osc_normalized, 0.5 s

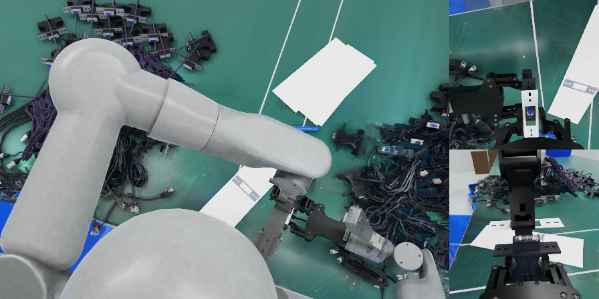R 319 -113 95, 12 98 -14, 99 -12 0, 41. L 318 -97 157, -1 -10 -99, 12 99 -10, 22. Camera 73 -26 1044, 34 12 -93, 32 -95 0

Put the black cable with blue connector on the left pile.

[0.000, 0.000, 0.000, 0.000, 0.000, 0.000, 1.00, 0.000, -0.008, -0.068, 0.000, 0.000, 0.000, 0.72]
